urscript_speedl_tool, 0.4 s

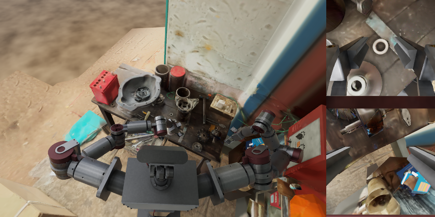R 484 1066 489, -1 95 30, 78 -18 60, 82. L 165 1186 591, 47 86 20, 39 1 -92, 44. Camera 1208, 2 83 56, 100 -2 0

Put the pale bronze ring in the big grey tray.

speedl(in_tool([0.000, 0.000, 0.000, 0.00, 0.00, 0.00]), a=5) # right
rq_move(1) # right
speedl(in_tool([-0.008, 0.004, 0.008, -0.01, 0.00, -0.01]), a=5) # left
rq_move(123) # left
